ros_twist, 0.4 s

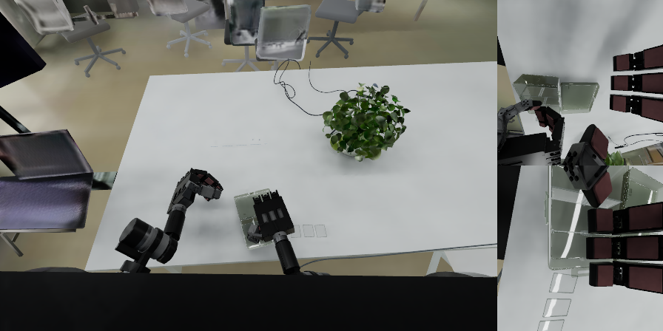R 456 -30 51, 28 78 -56, 79 -52 -33, 8, tips -18 94 159, -31 96 127, -37 118 106, -35 139 83. L 541 139 151, 61 -79 12, -46 -22 86, 59, tips -23 -98 157, -25 -154 168, -29 -180 146, -28 -198 118. Base. Camera 110 -2 948, 57 3 -82, 2 -100 -2

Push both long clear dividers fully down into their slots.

right_twist: {linear: {x: 0.007, y: -0.022, z: -0.010}, angular: {x: 0.00, y: 0.00, z: 0.00}}
right_gripper: {position: 0.007}
right_thumb: {thumb_x: 0.000, thumb_y: 0.000, thumb_z: 0.000}
right_index: {index_x: 0.000, index_y: 0.000, index_z: 0.000}
right_middle: {middle_x: 0.000, middle_y: 0.000, middle_z: 0.000}
right_ring: {ring_x: 0.000, ring_y: 0.000, ring_z: 0.000}
left_twist: {linear: {x: 0.000, y: 0.000, z: 0.000}, angular: {x: 0.00, y: 0.00, z: 0.00}}
left_gripper: {position: 0.058}
left_thumb: {thumb_x: 0.000, thumb_y: 0.000, thumb_z: 0.000}
left_index: {index_x: 0.000, index_y: 0.000, index_z: 0.000}
left_middle: {middle_x: 0.000, middle_y: 0.000, middle_z: 0.000}
left_ring: {ring_x: 0.000, ring_y: 0.000, ring_z: 0.000}
cmd_vel: {linear: {x: 0.000, y: 0.000}, angular: {z: 0.000}}
